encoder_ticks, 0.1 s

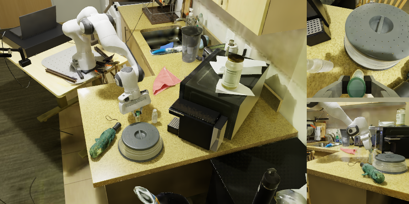R joints -11 53 -4 -84 7 157 41, 754 -193 100, 33 -8 -94, -25 -97 -1, 23. Camera 1673 -1083 1240, -51 58 -64, 75 67 0
1921,2654,2004,1095,2127,3831,2510,23

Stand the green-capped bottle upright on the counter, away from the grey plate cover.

1922,2645,2004,1083,2127,3834,2511,19
